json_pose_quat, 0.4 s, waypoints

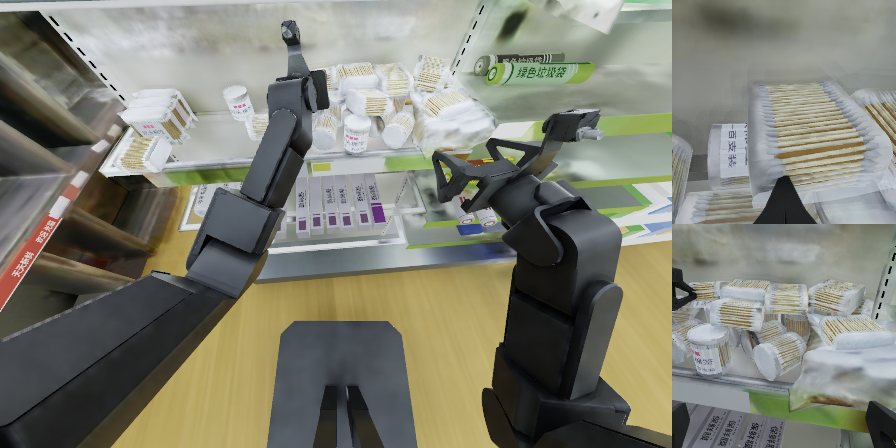R 478 -183 123, 95 29 -8, 29 -96 0, 99. L 737 82 90, 93 -12 -34, -7 -98 17, 0. Base. Camera 218 24 343, 50 0 -87, 0 -100 0
{"right": {"position": [0.478, -0.183, 0.123], "rotation": [0.100, -0.728, -0.110, -0.670], "gripper": 0.099}, "left": {"position": [0.737, 0.082, 0.090], "rotation": [0.088, 0.818, 0.019, 0.568], "gripper": 0.000}, "base": [0.000, 0.000, 0.000]}

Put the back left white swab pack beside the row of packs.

{"right": {"rotation": [0.100, -0.731, -0.106, -0.667]}, "left": {"position": [0.737, 0.101, 0.095], "rotation": [0.084, 0.816, 0.017, 0.572]}}
